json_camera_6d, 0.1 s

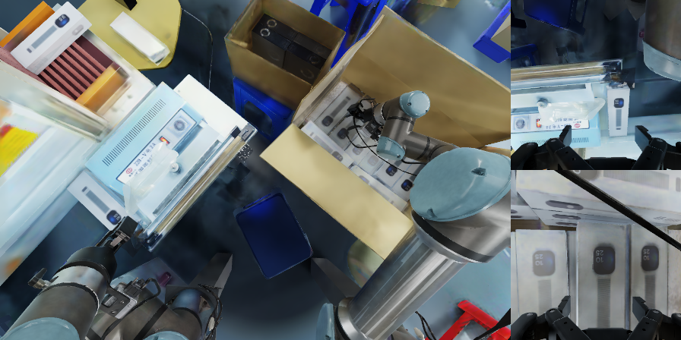R 404 -189 979, -14 -2 99, -71 -69 -11, 88. L -311 142 522, -28 -19 94, -71 70 -7, 88. Camera 780, -2 -14 -99
{"right": {"position": [0.404, -0.189, 0.979], "rotation": [-0.685, 0.723, -0.086, -0.714, -0.691, -0.115], "gripper": 0.088}, "left": {"position": [-0.311, 0.142, 0.522], "rotation": [0.640, 0.692, 0.335, -0.714, 0.697, -0.074], "gripper": 0.088}}

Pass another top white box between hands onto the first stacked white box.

{"right": {"position": [0.403, -0.190, 0.987], "rotation": [-0.686, 0.723, -0.085, -0.714, -0.691, -0.115], "gripper": 0.088}, "left": {"position": [-0.311, 0.142, 0.522], "rotation": [0.640, 0.692, 0.334, -0.714, 0.696, -0.074], "gripper": 0.088}}
